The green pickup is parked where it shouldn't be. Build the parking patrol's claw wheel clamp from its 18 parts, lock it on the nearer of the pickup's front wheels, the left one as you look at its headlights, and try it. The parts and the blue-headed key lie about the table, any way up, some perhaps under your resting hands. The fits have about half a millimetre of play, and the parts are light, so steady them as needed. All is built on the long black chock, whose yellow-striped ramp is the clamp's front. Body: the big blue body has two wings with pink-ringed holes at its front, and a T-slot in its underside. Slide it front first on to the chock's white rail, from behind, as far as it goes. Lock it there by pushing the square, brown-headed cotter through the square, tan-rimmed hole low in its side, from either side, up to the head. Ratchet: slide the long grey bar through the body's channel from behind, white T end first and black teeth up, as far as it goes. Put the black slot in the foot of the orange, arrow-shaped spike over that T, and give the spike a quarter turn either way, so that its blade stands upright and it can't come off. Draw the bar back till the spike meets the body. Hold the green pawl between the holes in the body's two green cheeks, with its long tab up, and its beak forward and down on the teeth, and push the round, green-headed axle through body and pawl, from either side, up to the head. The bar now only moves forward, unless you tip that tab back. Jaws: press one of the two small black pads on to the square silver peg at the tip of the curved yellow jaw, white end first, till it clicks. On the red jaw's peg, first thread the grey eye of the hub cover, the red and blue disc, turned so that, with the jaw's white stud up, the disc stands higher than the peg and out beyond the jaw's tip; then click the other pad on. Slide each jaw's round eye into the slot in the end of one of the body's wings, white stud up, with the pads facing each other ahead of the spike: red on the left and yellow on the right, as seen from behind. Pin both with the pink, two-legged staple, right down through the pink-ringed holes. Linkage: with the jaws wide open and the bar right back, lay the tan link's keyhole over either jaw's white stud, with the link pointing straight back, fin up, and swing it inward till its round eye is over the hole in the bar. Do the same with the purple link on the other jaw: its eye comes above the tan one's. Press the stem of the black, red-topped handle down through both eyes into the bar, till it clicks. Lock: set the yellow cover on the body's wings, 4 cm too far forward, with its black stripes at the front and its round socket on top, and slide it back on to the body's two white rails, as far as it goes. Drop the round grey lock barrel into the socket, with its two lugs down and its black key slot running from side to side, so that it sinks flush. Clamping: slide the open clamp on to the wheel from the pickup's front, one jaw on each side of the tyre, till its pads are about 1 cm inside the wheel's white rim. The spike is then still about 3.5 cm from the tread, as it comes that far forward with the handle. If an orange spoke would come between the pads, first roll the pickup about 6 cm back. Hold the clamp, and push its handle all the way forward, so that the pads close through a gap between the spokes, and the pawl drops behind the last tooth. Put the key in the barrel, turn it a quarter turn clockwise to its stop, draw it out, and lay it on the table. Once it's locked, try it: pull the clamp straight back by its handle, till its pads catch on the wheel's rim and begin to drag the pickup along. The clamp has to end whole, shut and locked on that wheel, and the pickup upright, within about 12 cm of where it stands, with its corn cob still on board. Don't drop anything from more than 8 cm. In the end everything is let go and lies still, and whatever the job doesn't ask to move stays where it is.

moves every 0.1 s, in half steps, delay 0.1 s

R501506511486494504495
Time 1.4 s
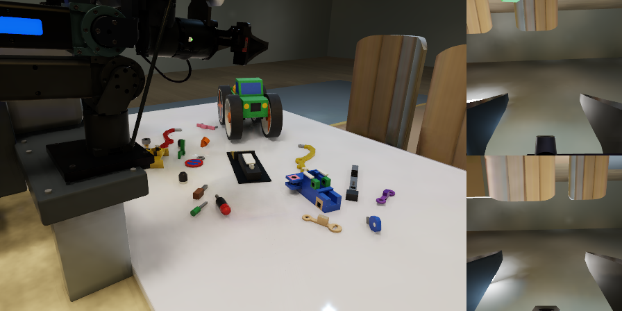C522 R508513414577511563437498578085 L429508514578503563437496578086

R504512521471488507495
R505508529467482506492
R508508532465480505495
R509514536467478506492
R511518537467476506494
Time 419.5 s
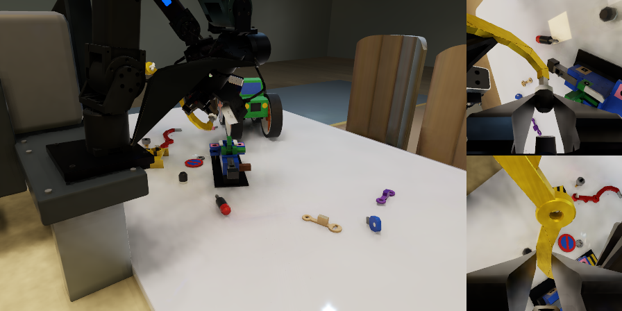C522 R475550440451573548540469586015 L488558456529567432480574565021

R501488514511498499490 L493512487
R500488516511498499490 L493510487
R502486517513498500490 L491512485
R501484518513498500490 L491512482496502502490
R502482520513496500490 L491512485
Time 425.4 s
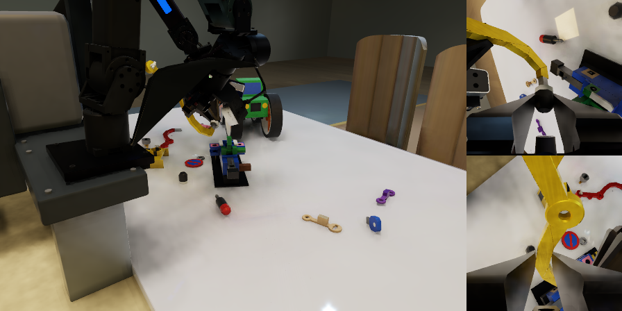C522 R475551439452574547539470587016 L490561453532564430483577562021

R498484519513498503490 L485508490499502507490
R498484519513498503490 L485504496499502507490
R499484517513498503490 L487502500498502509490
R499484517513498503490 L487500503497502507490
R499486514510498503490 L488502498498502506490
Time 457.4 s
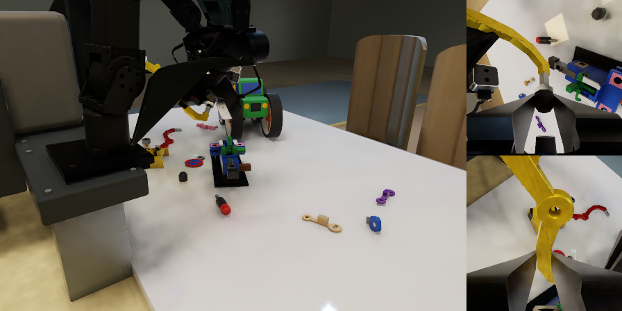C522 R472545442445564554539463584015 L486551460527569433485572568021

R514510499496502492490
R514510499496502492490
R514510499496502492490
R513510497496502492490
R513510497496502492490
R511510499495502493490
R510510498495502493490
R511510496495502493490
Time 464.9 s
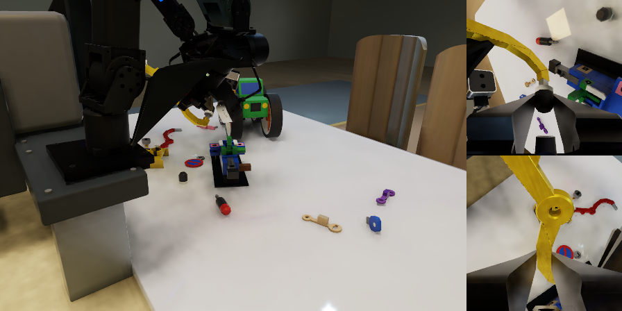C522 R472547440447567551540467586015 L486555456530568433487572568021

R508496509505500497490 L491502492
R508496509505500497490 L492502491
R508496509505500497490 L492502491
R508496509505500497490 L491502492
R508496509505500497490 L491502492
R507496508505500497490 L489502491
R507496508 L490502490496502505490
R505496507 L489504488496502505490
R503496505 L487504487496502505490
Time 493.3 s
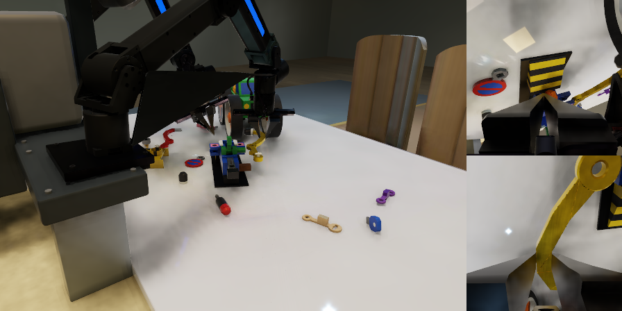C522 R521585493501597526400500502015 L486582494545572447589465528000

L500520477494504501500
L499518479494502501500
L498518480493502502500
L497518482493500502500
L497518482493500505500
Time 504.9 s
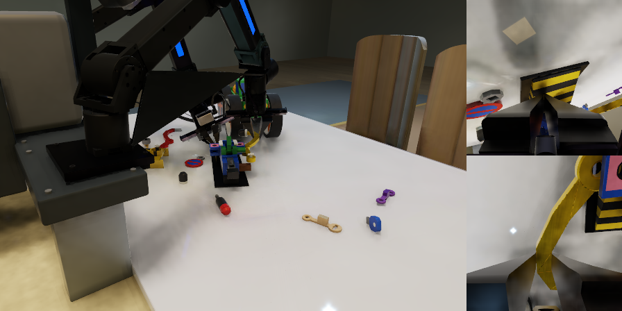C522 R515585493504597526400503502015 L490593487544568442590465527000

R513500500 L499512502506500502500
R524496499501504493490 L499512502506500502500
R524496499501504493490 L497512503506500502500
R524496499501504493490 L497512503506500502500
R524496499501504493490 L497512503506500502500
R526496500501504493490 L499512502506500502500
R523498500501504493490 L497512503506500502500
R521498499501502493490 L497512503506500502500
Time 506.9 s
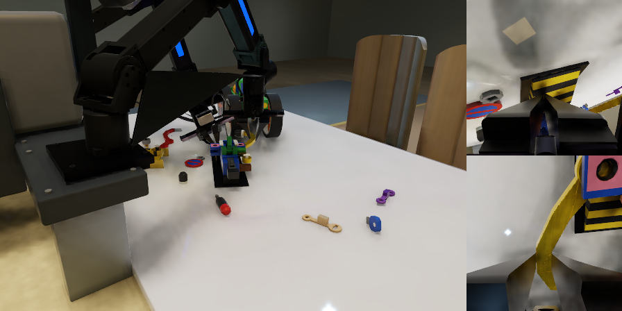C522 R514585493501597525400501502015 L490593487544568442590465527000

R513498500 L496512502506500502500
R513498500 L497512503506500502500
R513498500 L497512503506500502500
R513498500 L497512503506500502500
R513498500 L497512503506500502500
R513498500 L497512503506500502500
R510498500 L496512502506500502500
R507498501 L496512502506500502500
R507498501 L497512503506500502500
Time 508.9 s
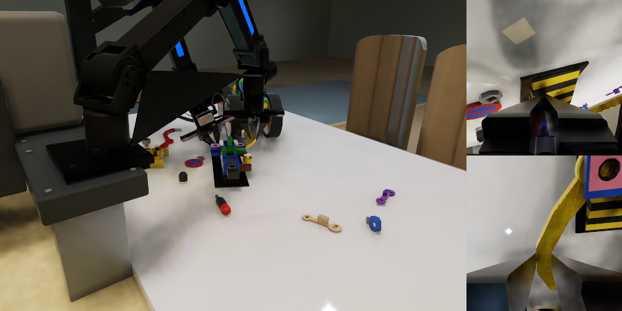C522 R514585493502597526400502502015 L490593487544568442590465527000

R494498501 L495512503506498502500
R488500498 L495512503506498502500
R484500497 L495512503505500504500
R483502499 L495512503505500504500
R484502497 L495512503505500504500
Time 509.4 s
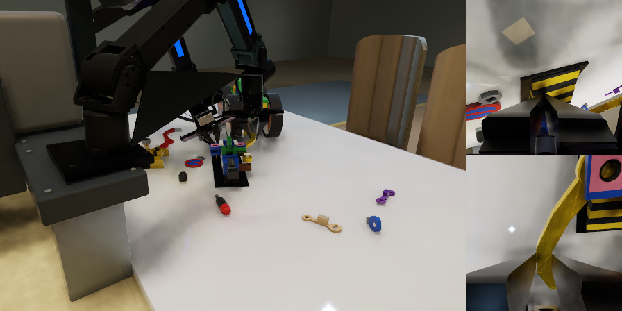C522 R514585492505596527400505502015 L490593487545568442589464527000

R484502497 L495512503505498504500
R484502497 L495512503505498504500
R484502497 L495512503505500504500
R484502497 L495512503505500504500
R486502499 L495512503505500504500
R486502499 L495512503505498504500
R486502499 L495512503505498504500
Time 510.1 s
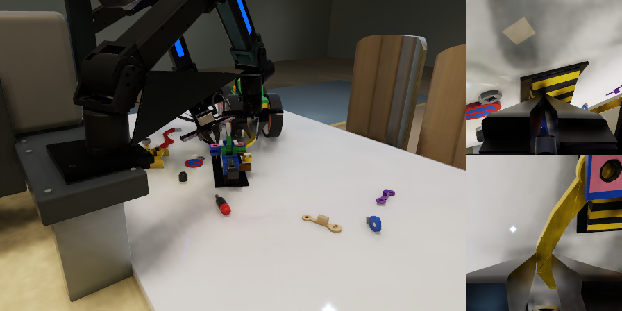C522 R514585492506596527400506502015 L490593487544568442590464527000

R487502500 L495512503505500504500
R487502500 L495512503505500504500
R487502500 L495512503506500502500
R487502500 L495512503506498502500
R487502500 L495512503505498504500
R487502500 L495512503505500504500
R487502500 L495512503506500505500
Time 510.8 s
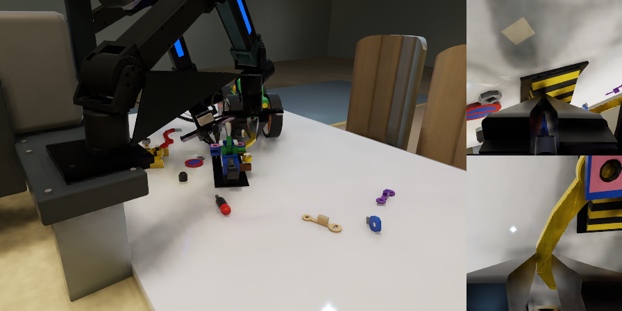C522 R514585492506596527400506502015 L490593487545568442589464527000

R487502500 L495512503505498504500
R487502500 L495512503505498504500
R492504501500500510490 L495512503505500504500
R494504501500500516490 L495512503506500505500
R494500501505500507490 L495512503506498505500
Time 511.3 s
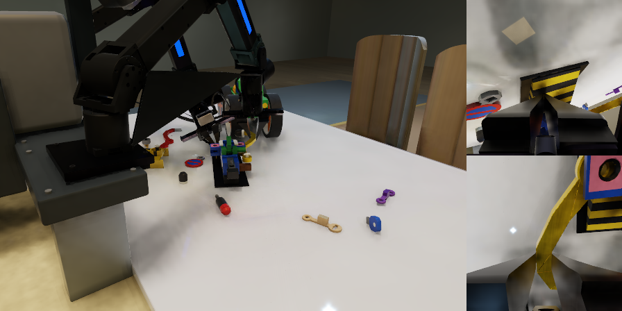C522 R514585492504597526400504502015 L490593487545568442589464527000

R497492500508500493490 L495512503505498504500
R499494502500500490490 L495512503506500502500
R497502503493500492490 L495512503506500502500
R496508502492498504490 L495512503506498505500
R497512500494498513490 L495514503506498505500
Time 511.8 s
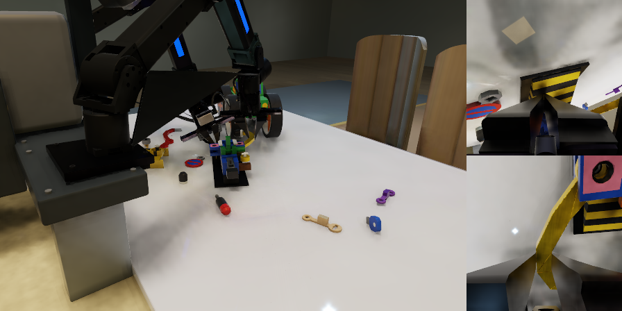C522 R513584492507597525400506503015 L490593487545568441589464527000

R497506500503498513490 L495514503506500505500
R494498501511498509490 L495512503505500504500
R493498502507498503490 L495512503505500504500
R495500503501498498490 L495512503506498502500
R493502502 L495512503505498504500
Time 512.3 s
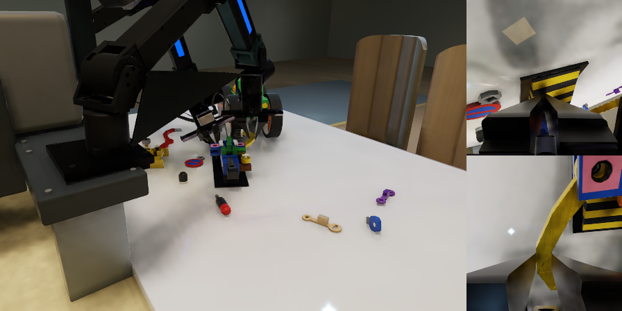C522 R514585492504597526400503503015 L490593487545568442590464527000

R494502501 L495512503505498504500
R493502502 L495512503505500504500
R494502501 L495512503505500504500
R494502501 L495512503505498504500
R493502502 L495512503505498504500
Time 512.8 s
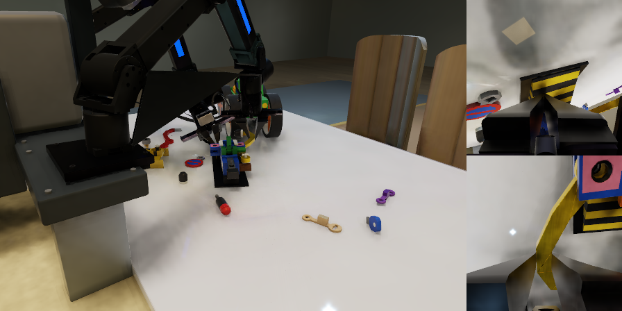C522 R514585492505597525400504503015 L490593487545568442589464527000

R494502501 L495512503505500504500
R494502501 L495512503506500505500
R493502502 L495512503505498504500
R493502502 L495512503505498504500
R494502501 L495512503505500504500
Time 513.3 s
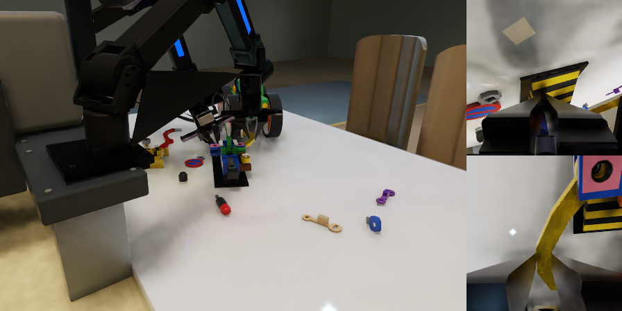C522 R514585492505597525400504503015 L490593487545568442589464527000

R494502501 L495512503506500505500
R493502502 L495512503505498504500
R494502501 L495512503506498502500
R494502501 L495512503506500502500
R496502502 L495512503506500505500
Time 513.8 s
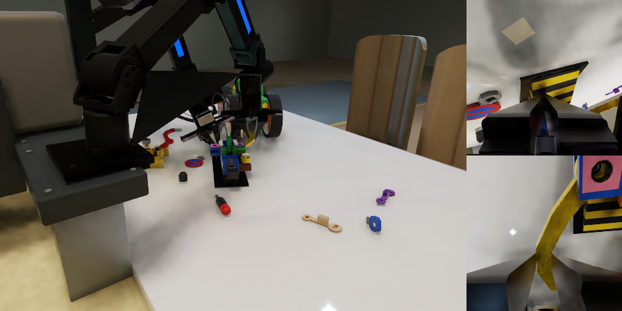C522 R514585492505597525400504503015 L490593487545568442589464527000

L495512503506500505500
R497502503 L495512503505498504500
R497502503 L495512503505498504500
R497502503 L495512503505500504500
R497502503 L495512503505500504500
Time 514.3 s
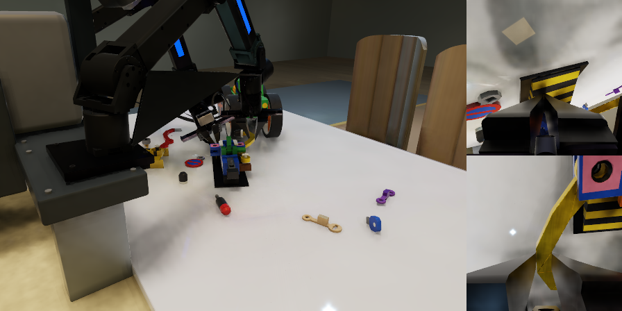C522 R514585492505597525400504503015 L490593487545568442589464527000

R497502503 L495512503505498504500
L495512503505498504500
R497502503 L495512503505500504500
R497502503 L495512503505500504500
L495512503506500502500
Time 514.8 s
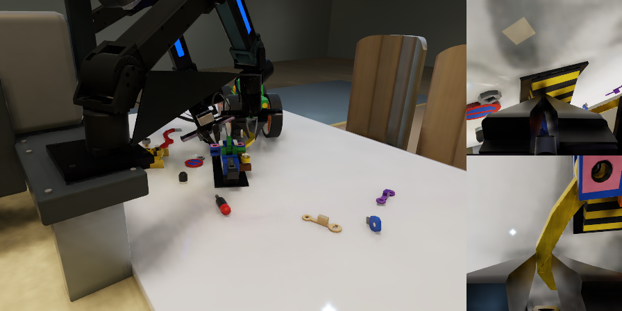C522 R514585492505597525400504503015 L490593487544568442590464527000

L495512503506498502500
L495512503505498504500
L495512503505500504500
L495512503505500504500
L495512503505498504500
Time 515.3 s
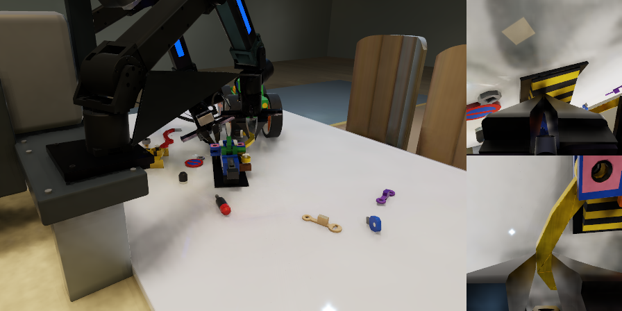C522 R513585492505597525400504502015 L490593487545568442589464527000

L495512503505498504500
R499500502502500501514 L495512503505500504500
R497500500502500501513 L495512503506500505500
R501500498500500500509 L495512503505500504500
R516500493498502493500 L495512503505498504500
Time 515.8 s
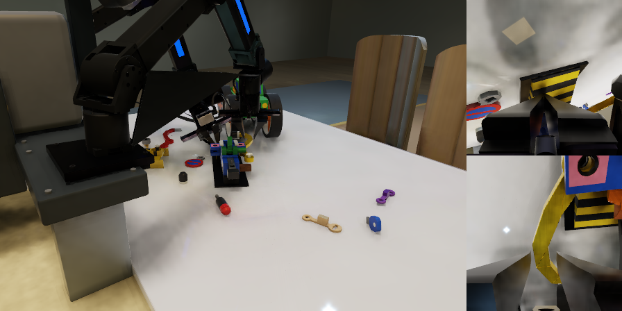C522 R511585493501596527400501501026 L490593487545568442589464526000

R516500493498502493500 L495512503505498504500
R516500493498502493500 L495512503505498504500
R516500493498502493500 L495512503506498505500
R516500493498502493500 L493512502506498505500
R517498495498502493500 L495512503506498505500
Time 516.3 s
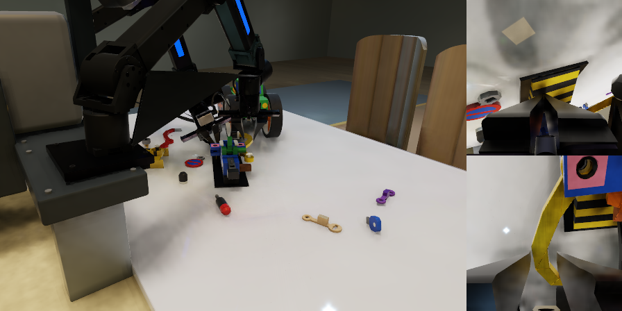C522 R511585493501596526400501501026 L490593487545568442589464526000

R515496497499502494500 L495512503505498504500
R511496499 L495512503505498504500
R510496500 L495512503505498504500
R509496502 L495512503505498504500
R510496500 L495512503503498505500
R508496499 L495512503505498507500
R510496500 L495512503505500504500
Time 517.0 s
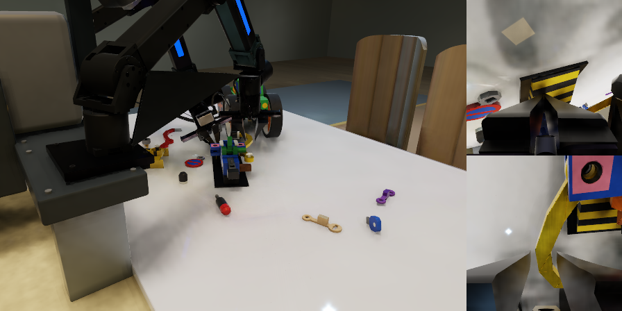C522 R512585492502597526400502502026 L490593487545568442589464527000

R507496501 L495512503505500504500
R507496501 L495512503505498504500
R509496502 L495512503505498504500
R510496500 L495512503505500504500
R508496499 L495512503505500504500
R509470495 L495512503505498504500
R510444488498502496500 L495512503505498504500
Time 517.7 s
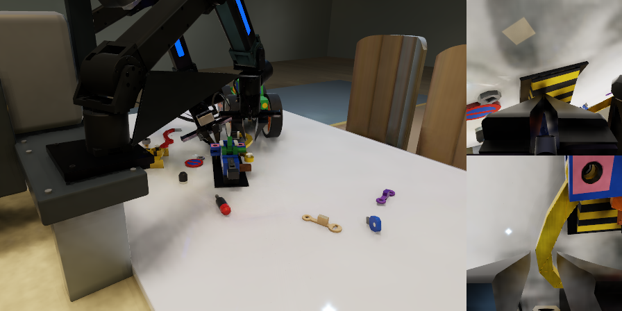C522 R512585492502597525400502502026 L490593487545568442589464527000

R521432474501508496500 L495512503505500504500
R527436460501512496500 L495512503505498504500
R532444451500514497500 L495512503505498504500
R539436436501518496500 L487488513503500503500
R541426420503522497500 L482462522502500501500
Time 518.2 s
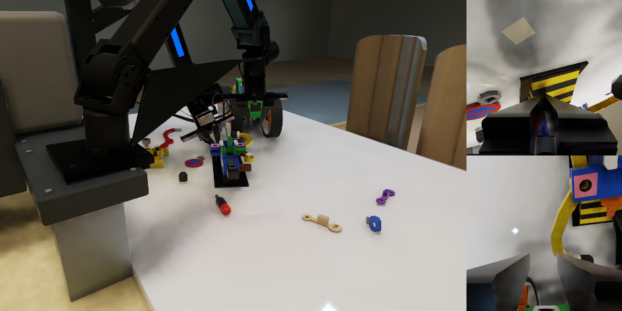C522 R516571484506596526400504508026 L490593487545568442590464526000

R539424411504524495500 L484420520497500500514
R535428405505524497500 L497382516497500495514
R524444416504522495500 L502384504497502495526
R517454431504518495500 L500404497494502498518
R512460438504516495500 L495416496494500501509
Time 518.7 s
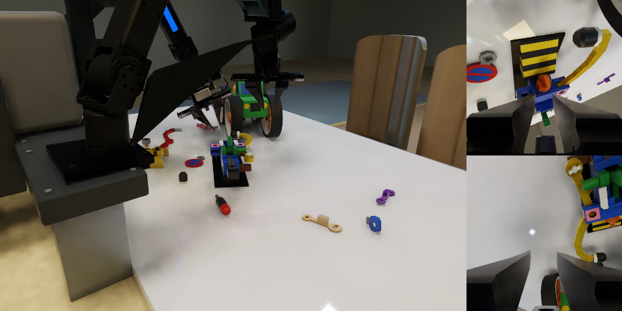C522 R522555464512595528403505525026 L488575490544570444590464526025

R512472456504512495500 L497438497
R509474454504512495500 L501436498496496499509
R504472441504514495500 L498430499494494501509
R503466430504518495500 L500416500494492501505
R505476455504514495500 L500442500496494502500
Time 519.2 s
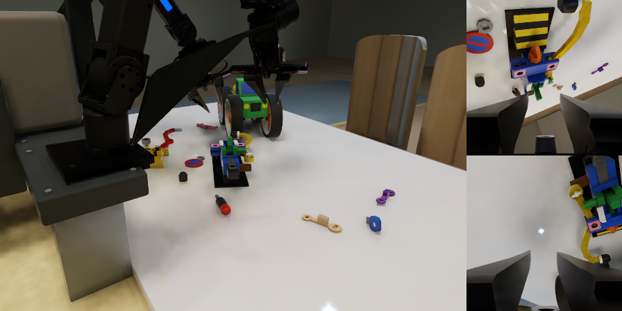C522 R522548450516595528406505534026 L488560490544570443590466528038

R501482454503512497500 L500462500495486506500
R495482439504514495500 L499470502494480511500
R494476425504518495500 L500466503494476511500
R498482455504514495500 L502472501495482506500
R492488455504514495500 L502478501495482506500
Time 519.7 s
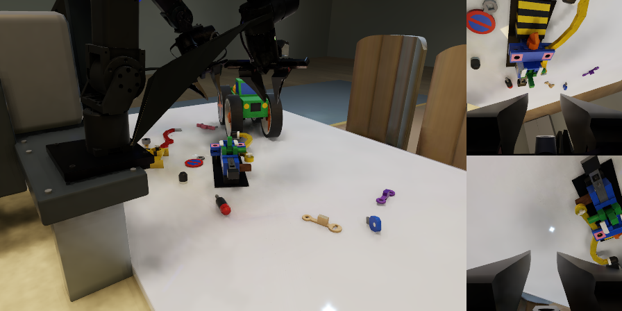C522 R520544436521594529411506544026 L487553489545572447588474539038

R487490440504516495500 L503480503495478509500
R484488428504520495500 L503476503495476509500
R492490452504514495500 L505480504496482505500
R488496454504514495500 L505482504496482505500
R480502445504516495500 L503482503497478507500
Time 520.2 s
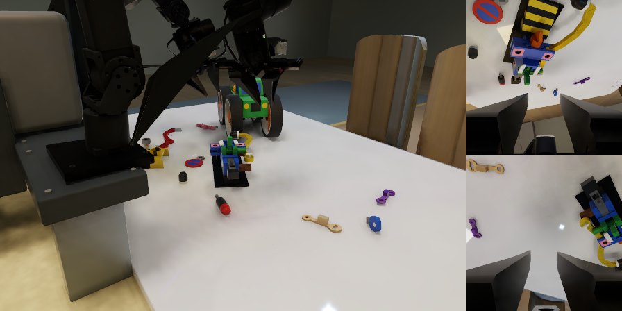C522 R516543423525592528416506554026 L486551489546575452583483552038

R474502433504518495500 L502478504495474509500
R489500460502512494500 L505482504496484505500
R488502467502512494500 L503482503495478509500
R483508458502514494500 L500482503494470513500
R491504467501512496500 L502480501493462515500
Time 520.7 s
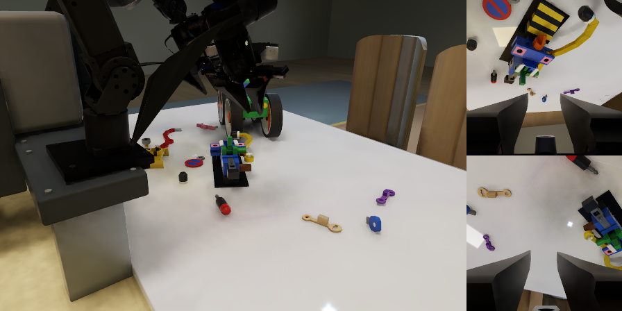C522 R510544412530591528422507562026 L485549489546579458574492566038

R503498487501506496500 L499484502493460518500
R507494498 L500484503493460518500
R507494498 L500484503493460518500
R507494498 L499484504491460518500
R507496498 L499484504492460517500
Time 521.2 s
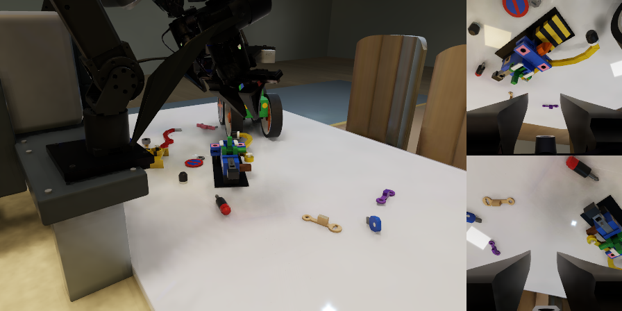C522 R508545409531591527424507565026 L483548489542585469552506585038

R507496498 L500484503493460518500
R506494499 L502484504493460518500
R506494499 L502486504493462518500
R507494498 L500488503493462518500
R507496498 L500490503493460518500
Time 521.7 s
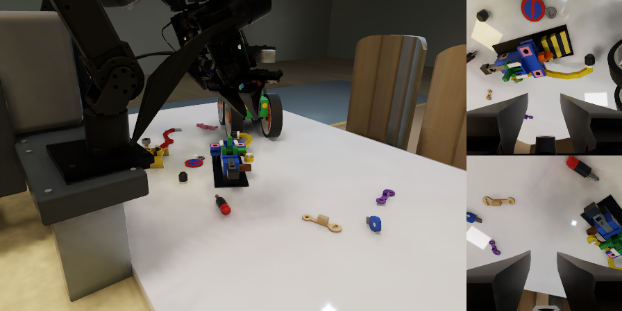C522 R508545409531591527424507565026 L482547489535591476522517596038

R507496498 L499492502493460518500
R507494498 L499492502493460518500
R506494499 L497492503493460518500
R506496499 L499492504493460518500
R507496498 L499494504495460519500
